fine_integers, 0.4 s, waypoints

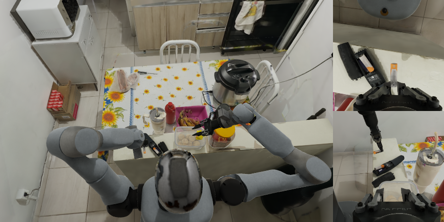R 339 -134 204, 6 74 -67, 100 -9 0, 35. L 323 160 76, 22 -6 -97, -13 99 -9, 13. Camera -128 30 1229, 51 -2 -86, -7 -100 -2
33868,-13406,20378,-18140,-16631,-8019,3508,32253,15984,7589,-1990,29137,-1137,1348

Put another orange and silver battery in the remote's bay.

33875,-13408,20375,-18138,-16628,-8010,3479,32178,15227,7555,-3936,28734,-467,0
